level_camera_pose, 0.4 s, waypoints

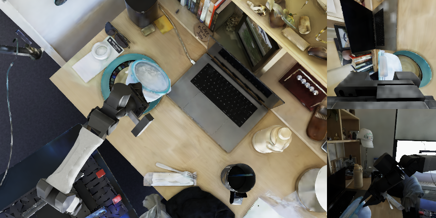R -90 1196 281, 55 71 44, -53 71 -47, 16. Camera 1454, 0 99 16, 100 0 0
R477799320555571544447571453016

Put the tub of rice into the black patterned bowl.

R468803333539570560463571440000
